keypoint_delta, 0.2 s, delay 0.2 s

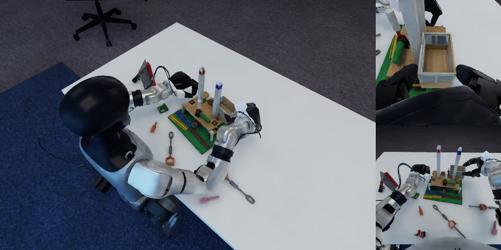R 166 665 539, -51 51 70, 79 -5 62, 53, tips -15 51 131, -17 114 128, -49 43 59. L 17 739 697, 47 88 6, 78 -44 43, 0, tips 4 79 122, 5 85 127, 46 40 57. Camera 794, 0 81 58, 100 0 0

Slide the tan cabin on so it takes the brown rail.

R500500500535498527465502472i500500500 L505489495508495501508497502t500500500
